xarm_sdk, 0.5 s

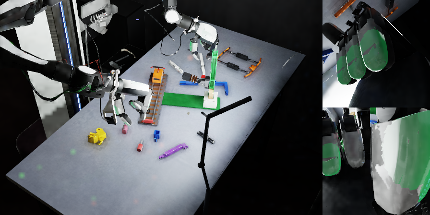R 440 -191 134, 0 1 -100, -49 -87 -1, 32, tips 34 100 73, 35 44 78, 22 75 8, 38 73 -4, 53 71 -16. L 399 351 37, 30 -40 -87, 81 59 1, 26, tips 27 -99 79, 26 -47 80, 19 -74 16, 36 -73 4, 52 -73 -7. Camera 999 -866 1044, -40 59 -70, 83 56 0
right.set_servo_cartesian([439.6, -191.1, 134.5, -179.5, 0.6, -29.5])
right.set_gripper_position(282)
right.move_thumb(33.7, 100.4, 72.9)
right.move_index(34.8, 44.3, 78.0)
right.move_middle(21.8, 75.0, 8.3)
right.move_ring(38.1, 72.6, -4.4)
right.move_little(53.3, 70.8, -16.1)
left.set_servo_cartesian([399.3, 350.7, 37.0, 179.7, 30.0, 125.7])
left.set_gripper_position(232)
left.move_thumb(27.2, -99.0, 78.5)
left.move_index(26.1, -46.8, 80.4)
left.move_middle(19.1, -73.8, 16.0)
left.move_ring(35.5, -73.3, 4.2)
left.move_little(51.8, -73.2, -7.4)

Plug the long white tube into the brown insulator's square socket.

right.set_servo_cartesian([439.6, -191.1, 134.5, -179.5, 0.6, -29.6])
right.set_gripper_position(329)
right.move_thumb(33.8, 99.9, 72.8)
right.move_index(34.8, 44.7, 77.9)
left.set_servo_cartesian([400.8, 347.5, 14.8, 180.0, 29.4, 125.4])
left.set_gripper_position(288)
left.move_thumb(27.3, -98.2, 78.3)
left.move_index(26.1, -47.4, 80.2)
